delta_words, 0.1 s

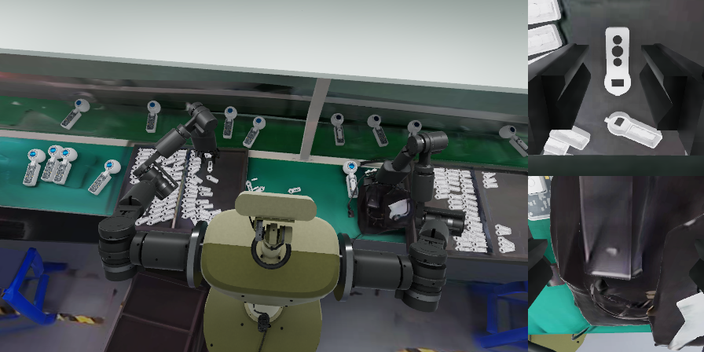R 488 1136 562, 0 100 1, 99 0 -12, 78. L -226 1196 740, -1 100 0, 100 1 -2, 32. Camera 1249, 2 88 48, 100 -2 0

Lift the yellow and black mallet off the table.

R tipaway 0 L right 1 up 34 away 2 tipaway 0 open 1
